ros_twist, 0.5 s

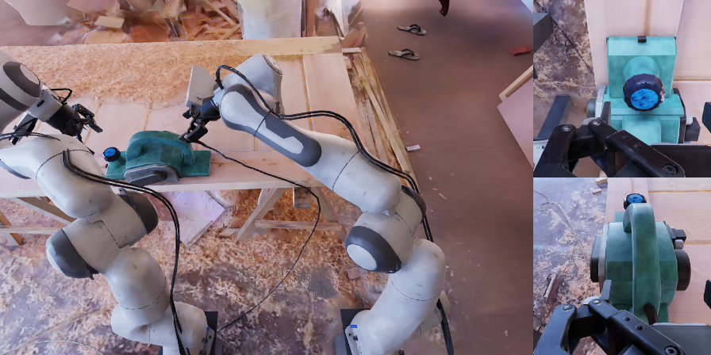R 496 279 1011, -1 78 -62, 100 1 -1, 87. L 492 562 956, -1 -34 -94, 100 0 -1, 88. Camera -119 24 1685, 54 1 -84, -1 -100 -2

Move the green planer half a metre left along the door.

right_twist: {linear: {x: 0.000, y: 0.001, z: 0.000}, angular: {x: 0.00, y: 0.00, z: 0.00}}
right_gripper: {position: 0.088}
left_twist: {linear: {x: -0.001, y: -0.004, z: 0.000}, angular: {x: -0.01, y: -0.01, z: 0.00}}
left_gripper: {position: 0.087}
